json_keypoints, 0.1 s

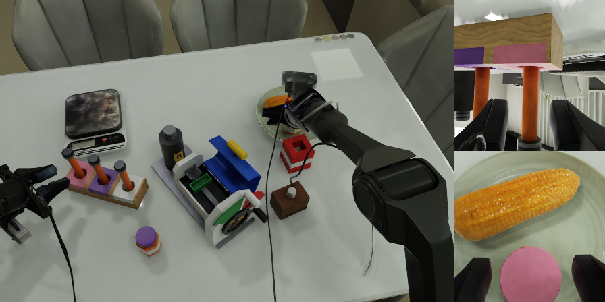R 570 -252 50, 57 -18 -80, -28 -96 1, 60. L 467 291 82, 61 -68 -42, 74 67 -1, 29. Camera 13 7 743, 57 -9 -82, -16 -99 0
{"right": {"points": [502.0, -230.6, 147.0, 581.5, -213.3, 50.1, 558.8, -290.0, 50.8]}, "left": {"points": [393.9, 371.8, 132.5, 484.7, 307.1, 81.9, 448.4, 274.4, 82.1]}}

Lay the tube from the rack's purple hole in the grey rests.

{"right": {"points": [498.5, -229.3, 151.1, 578.1, -211.7, 54.2, 555.2, -289.1, 54.9]}, "left": {"points": [392.2, 368.9, 134.0, 483.4, 306.6, 80.9, 446.2, 273.2, 79.8]}}
